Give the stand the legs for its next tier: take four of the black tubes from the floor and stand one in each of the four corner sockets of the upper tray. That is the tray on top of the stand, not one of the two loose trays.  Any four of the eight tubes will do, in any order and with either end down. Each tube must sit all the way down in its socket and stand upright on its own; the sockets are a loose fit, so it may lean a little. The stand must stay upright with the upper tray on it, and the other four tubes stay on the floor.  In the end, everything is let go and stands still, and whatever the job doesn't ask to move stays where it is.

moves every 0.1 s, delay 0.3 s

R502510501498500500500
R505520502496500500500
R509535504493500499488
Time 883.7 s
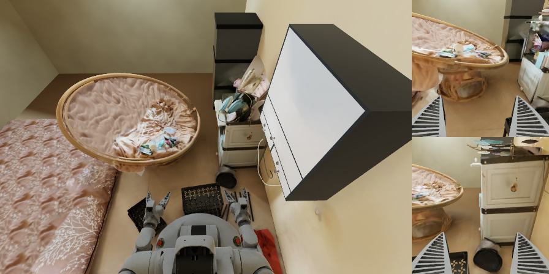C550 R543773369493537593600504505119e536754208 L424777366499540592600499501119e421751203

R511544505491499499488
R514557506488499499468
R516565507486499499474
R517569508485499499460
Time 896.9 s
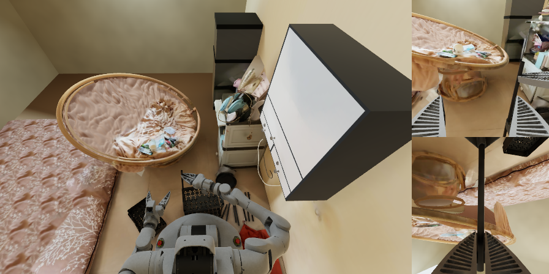C550 R456789399417527549447491415011e586755297 L424777366499540592600499501119e421751203

R497500496502500499533
R498498498500500501533
R499499499500500501526
R499499500500500501505
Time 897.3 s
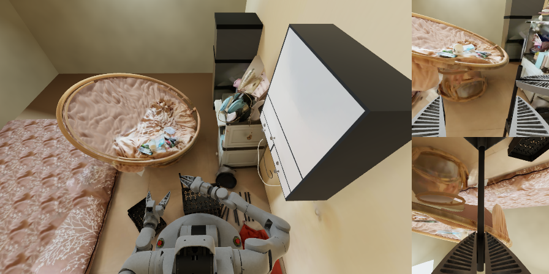C550 R454789396418527551447499415017e586756295 L424777366499540592600499501119e421751203

R499497501
R499497501
R499497501
hold
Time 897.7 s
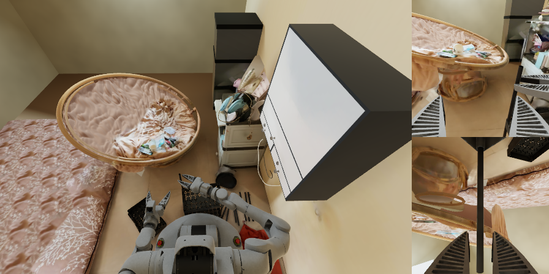C550 R454789396418527551447499415042e586756295 L424777366499540592600499501119e421751203

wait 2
R508499495
R517498490
R532501487495503501500
R542503488491507503500
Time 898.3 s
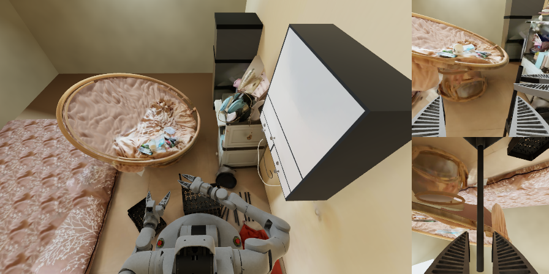C550 R454789395418526551447498415042e588755294 L424777366499540592600499501119e421751203

R552512493483514506500
R558519497477519509500
R559524499476521512500
R557526501476522513500
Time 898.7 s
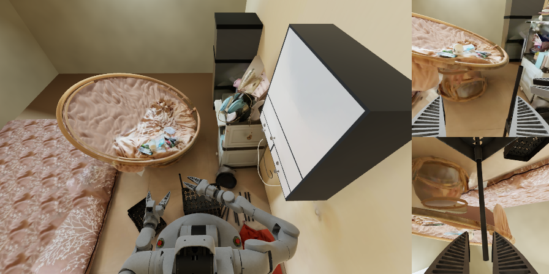C550 R469790391422529555439483422042e596751286 L424777366499540592600499501119e421751203

R555527502477523514500
R554525502478523515500
R553526501478524516500
R553527501479524516500
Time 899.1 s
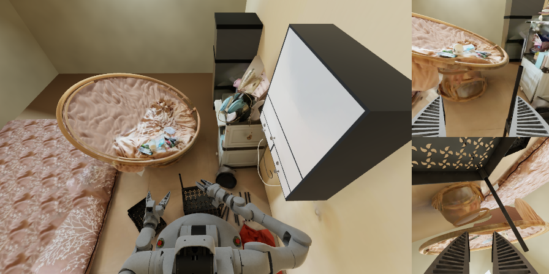C550 R491798393434536566427448455042e603745276 L424777366499540592600499501119e421751203

R551528498480524516496
R552529498480525516500e502498479
R550530496480525517493e499502479
R548537489480525517500
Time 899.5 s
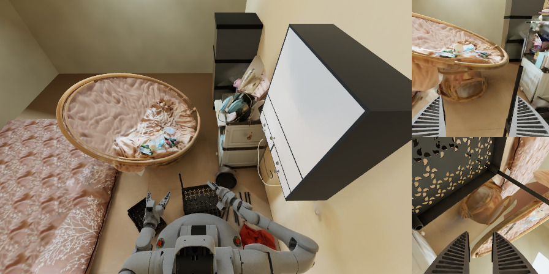C550 R512808394449544574435424500041e606742269 L424777366499540592600499501119e421751203

R547540488480525516494
R546537490481526516500
R544538490482526517495
R542541488482526517500e486519483
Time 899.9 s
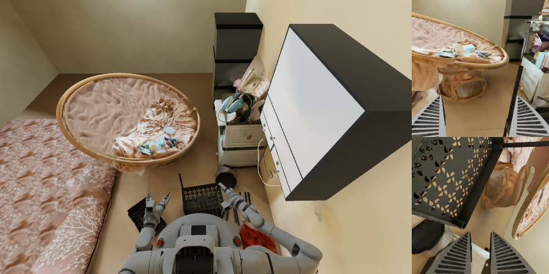C550 R531820393464555576463417542033e606742262 L424777366499540592600499501119e421751203

R539543488483527516500e480525484
R535547483482528517500
R533546485483528517500
R533544487484529516500
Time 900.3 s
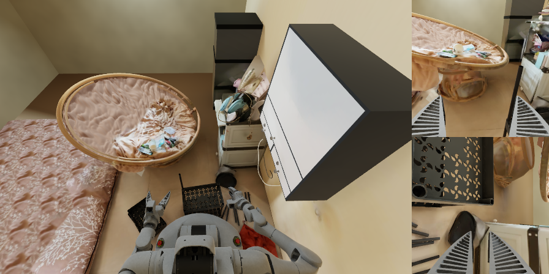C550 R548835389478567571503428569028e602748258 L424777366499540592600499501119e421751203

R531545485485529516500
R530543488486530516500
R529543487486531516500
R527541487486531515500
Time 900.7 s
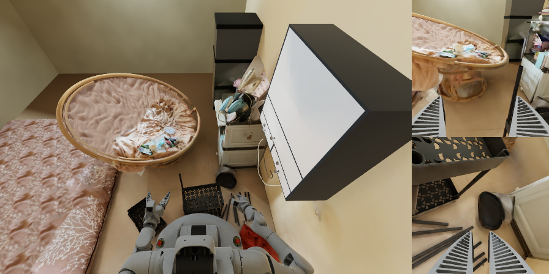C550 R561854383488579560546451574028e593758255 L424777366499540592600499501119e421751203

R527541486486532514500
R526540486487533514500
R524544487488532513500
R523548487488531512500
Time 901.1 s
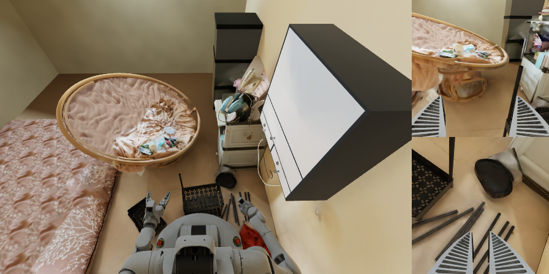C550 R573872376494589546582478552028e580767259 L424777366499540592600499501119e421751203

R516547491491524508500
R510543497494517505500
R504534503498509504500
R503526508500505502500
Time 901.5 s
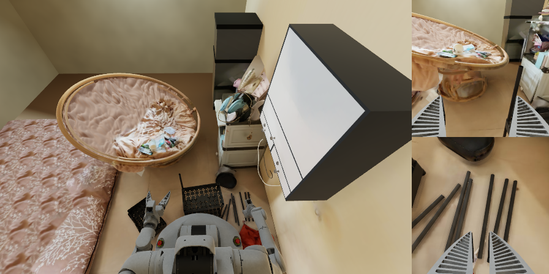C550 R583891369498595532599497516028e568772270 L424777366499540592600499501119e421751203

R501516508
R499510508
R500503508
R499500506
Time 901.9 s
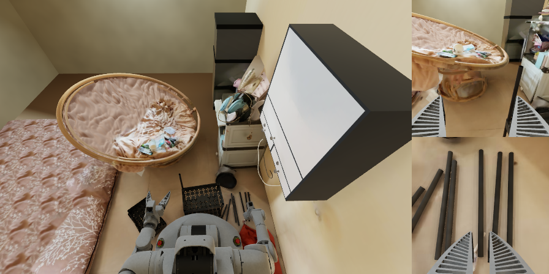C550 R584904368497596528600501507028e563773280 L424777366499540592600499501119e421751203

R499498506
R500498505
R500498505
R500498505
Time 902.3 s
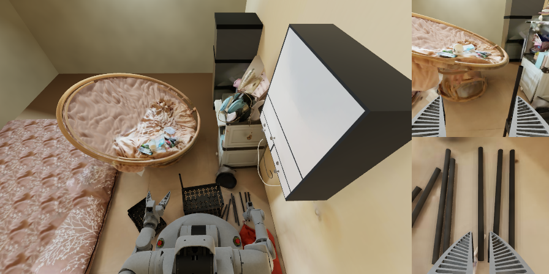C550 R585905368497596529600501506028e561773282 L424777366499540592600499501119e421751203

R500499503
R500499502
hold
hold
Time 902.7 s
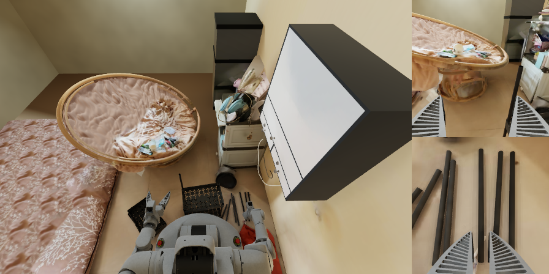C550 R585905369497596529600501507028e561773282 L424777366499540592600499501119e421751203

R500503501
R500507500
R500511500
R499513501
R499510502
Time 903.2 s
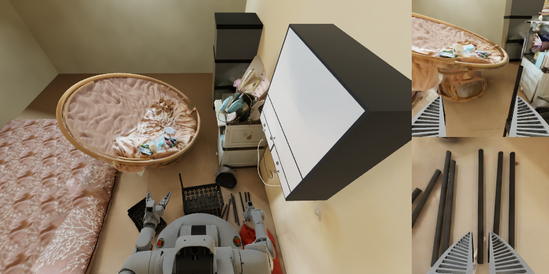C550 R585907369498596529600500507028e561772284 L424777366499540592600499501119e421751203

R499507502
R499504501
R499503501
R499501501500500500472
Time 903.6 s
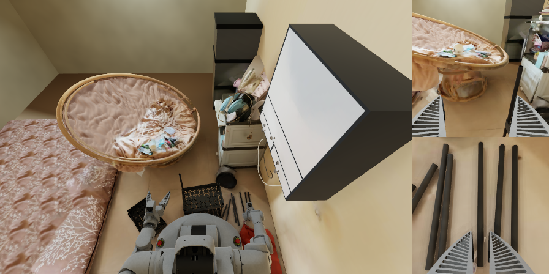C550 R585910369497596529600500507028e559772288 L424777366499540592600499501119e421751203

R499499501500500500472
R499499500500500500490
R500500498500500500490
R501502495499501500490
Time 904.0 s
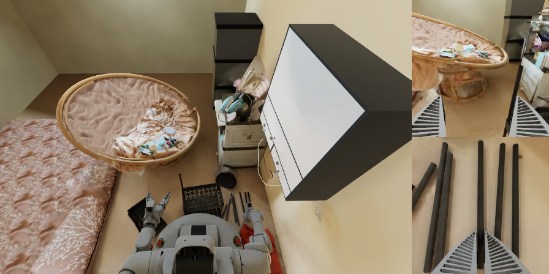C550 R585911370497595530600500507011e559771289 L424777366499540592600499501119e421751203

R501502495
R501501496
hold
hold
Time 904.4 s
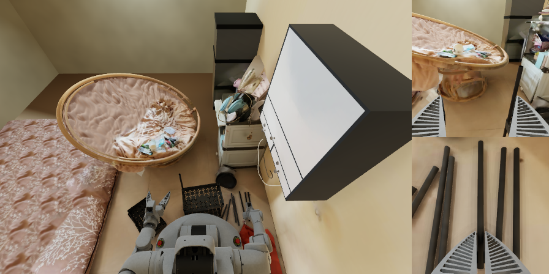C550 R584910370497595530600500508011e559771289 L424777366499540592600499501119e421751203

hold
hold
R500494501
R499487501501499500490
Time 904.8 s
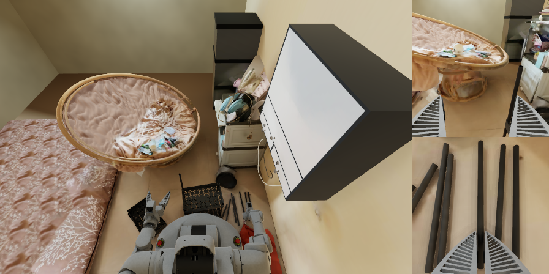C550 R585911369498595530600500507011e559772287 L424777366499540592600499501119e421751203

R499473500502497500490
R497464498503496501490
R491449499507491501490
R485439500511487501490
R480436500514483500490
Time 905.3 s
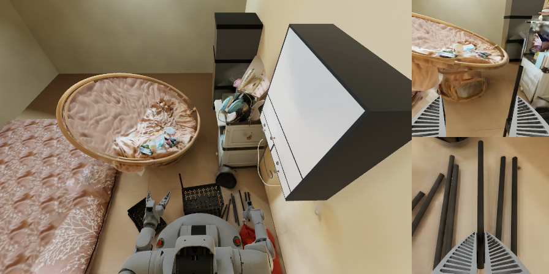C550 R583900372496594533600501510011e564772277 L424777366499540592600499501119e421751203

R476439500516481499490
R472440503518480498490
R470440504519479497490
R467442505521478495490
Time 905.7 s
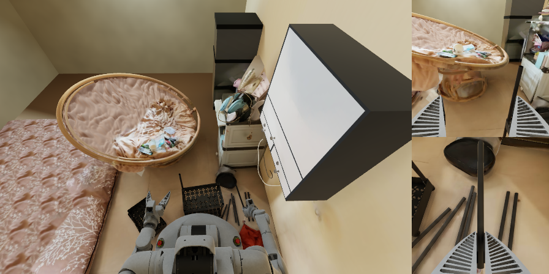C550 R574871375485585551594497533011e575769255 L424777366499540592600499501119e421751203

R465443505522477493490
R462446504521477491490
R462446505521477489490
R459448505521476487490
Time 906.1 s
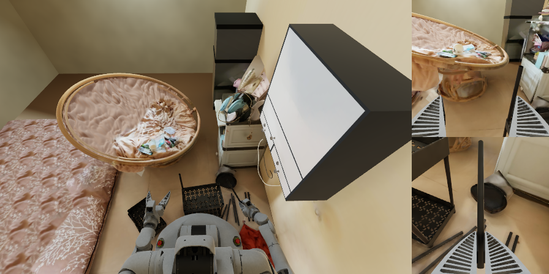C550 R562848378473568568580477555011e582762241 L424777366499540592600499501119e421751203

R457450505522475485490
R453454503521475483490
R449459500520474482490e515489505
R448462500521474482490e514491509
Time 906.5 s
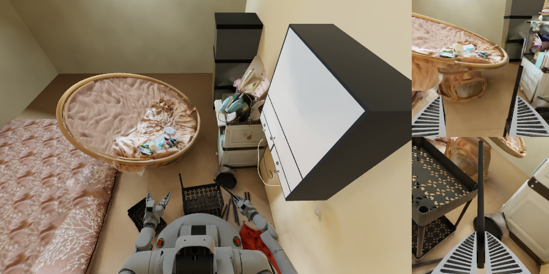C550 R550830380463554575557449565011e588756236 L424777366499540592600499501119e421751203

R448464500521474481490
R447464500523475481490
R446464500524475481490
R447466498525476482490
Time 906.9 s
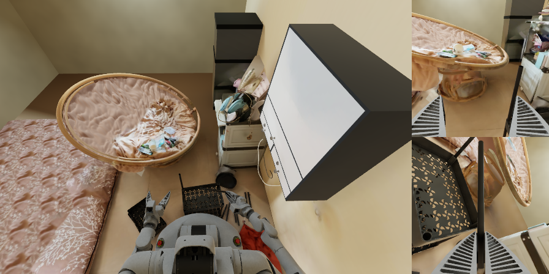C550 R532815380450544575517420558011e594752239 L424777366499540592600499501119e421751203

R448465499526476482490
R448467497526477482490
R450466497527477482490
R451465496528477481490
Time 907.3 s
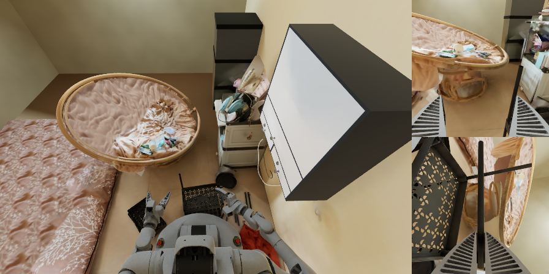C550 R510801380435532569475405521011e599750248 L424777366499540592600499501119e421751203

R453465495528477481490
R454465494528477481490
R456467493528476481490
R462472493525478484490
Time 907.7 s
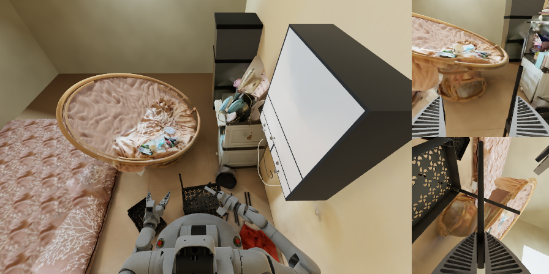C550 R491789378422526557452417473011e600750259 L424777366499540592600499501119e421751203

R468478495522481487490
R475488496517485490490
R479494496514487493490
R487503497509491495490
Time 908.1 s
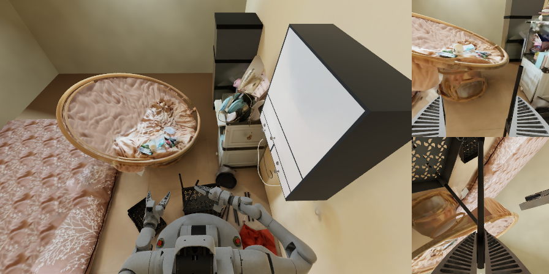C550 R479780375414526544450440438011e600750269 L424777366499540592600499501119e421751203

R493509500506495497490
R497511500503498498490
R498508501
R499504501
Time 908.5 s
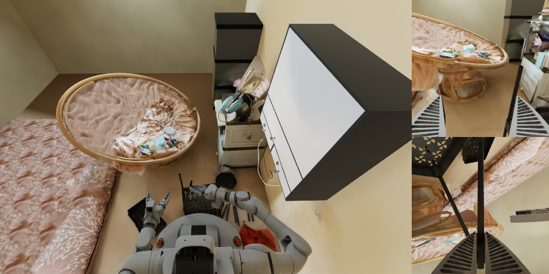C550 R473780374411527536455454423011e598752275 L424777366499540592600499501119e421751203

R500503500
hold
R500502500
R500503500
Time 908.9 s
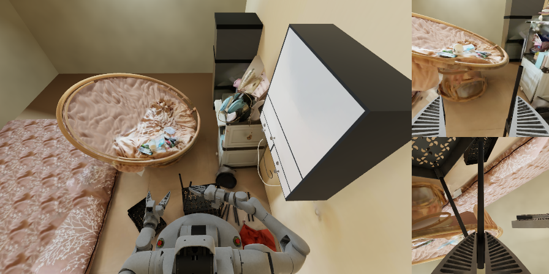C550 R472782374411526536455454423011e598753276 L424777366499540592600499501119e421751203

R500503500
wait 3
R501505499
R502509499
R501511499
R500512498
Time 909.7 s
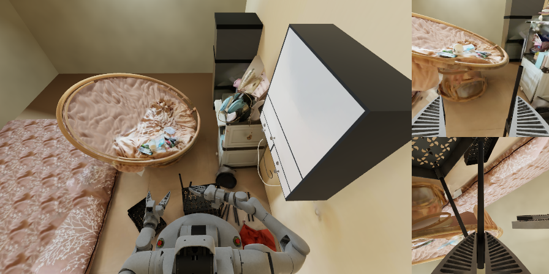C550 R472782374411527536455455423011e597753275 L424777366499540592600499501119e421751203

R499510498
R499509498
R500507499
R500506499
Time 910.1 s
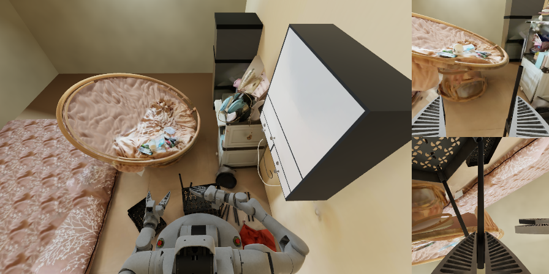C550 R473786374411527536455455423011e597754275 L424777366499540592600499501119e421751203

R499504498
R499503498
R499503497501500499490
R498502496502500499490
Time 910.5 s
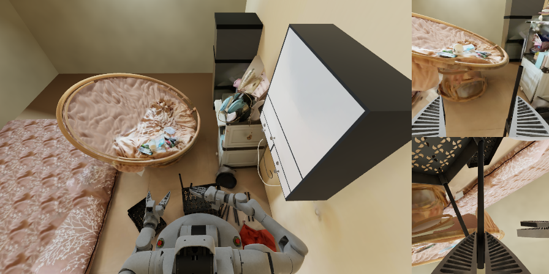C550 R473788374411527536455455423011e596755274 L424777366499540592600499501119e421751203

R495499491504500497490
R493498487507500496490
R490496481509500494490
R488496477511500493490
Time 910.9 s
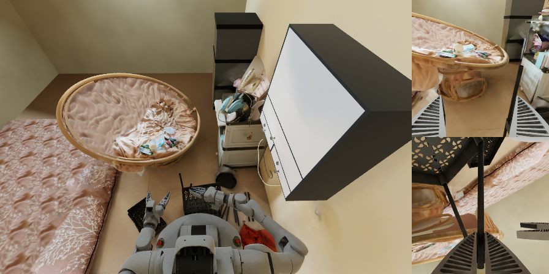C550 R472788373411527537454459421011e597754273 L424777366499540592600499501119e421751203

R491497483506499496490
R496500491
R500501497
R499501498
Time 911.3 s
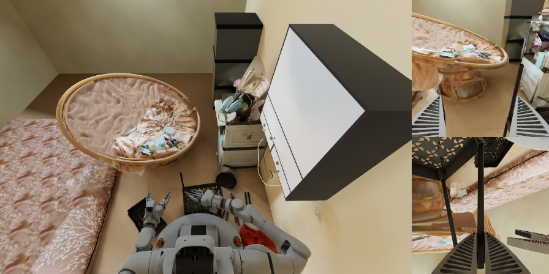C550 R468786367413529541452473417011e598753270 L424777366499540592600499501119e421751203

R499501498
R499501498
R500501498
R500501498
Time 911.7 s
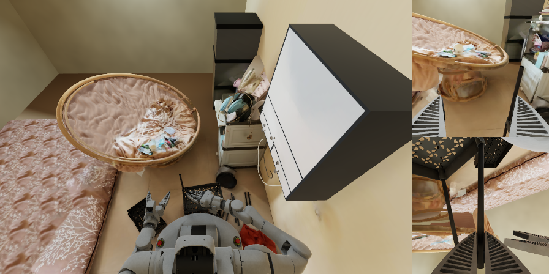C550 R468786367413529541452473417011e599753269 L424777366499540592600499501119e421751203

hold
hold
hold
hold
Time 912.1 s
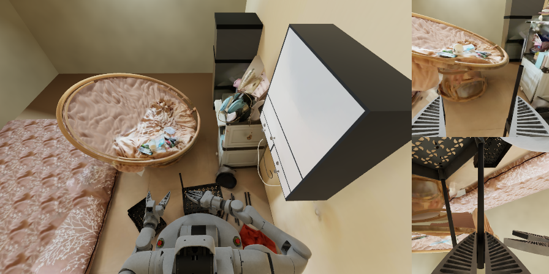C550 R468786366413529540452472417011e599753269 L424777366499540592600499501119e421751203

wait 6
R494499492505500497490
R489498483510500495490
R486499477511500494490
R486500478509500495490
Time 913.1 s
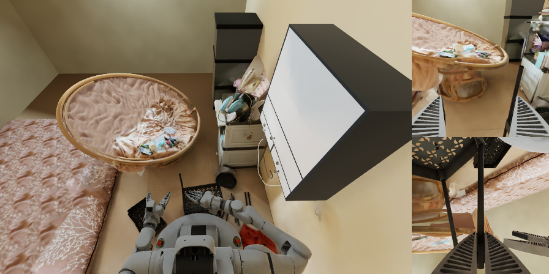C550 R467786365414530542451478416011e599753268 L424777366499540592600499501119e421751203

R488500481508499496490
R490502484507499496490
R492503488505500497490
R493503491504500498490
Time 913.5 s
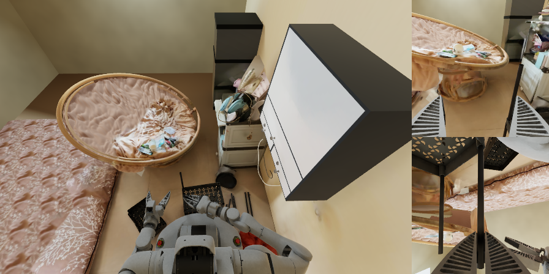C550 R463786358416530546450492414011e599753264 L424777366499540592600499501119e421751203

R496502495502500499533
R498501497501500500533
R499501498500500500526
R499500499500500500505
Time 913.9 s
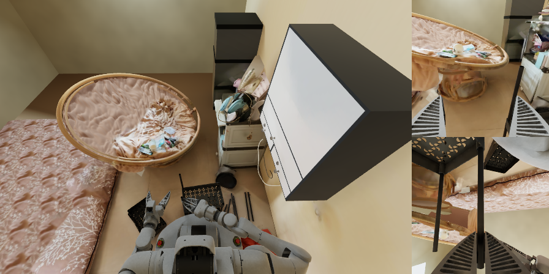C550 R461787355417530547450498414016e598753262 L424777366499540592600499501119e421751203

hold
hold
hold
R508499495
